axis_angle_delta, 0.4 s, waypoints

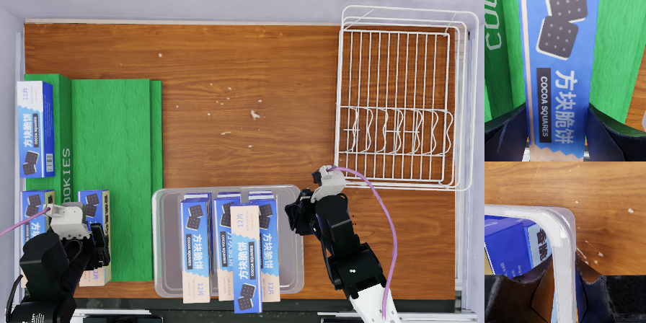R 335 -112 101, 45 38 -81, 3 -91 -41, 17. L 259 339 125, 46 5 -89, 6 -100 -2, 52. Camera 452 8 971, -2 0 -100, 2 -100 0

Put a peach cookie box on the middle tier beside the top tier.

right gripper: 0.0
left position: 0.7 1.0 -1.5; rotation: -0.41 -0.51 -0.76 2.9; gripper: 1.1
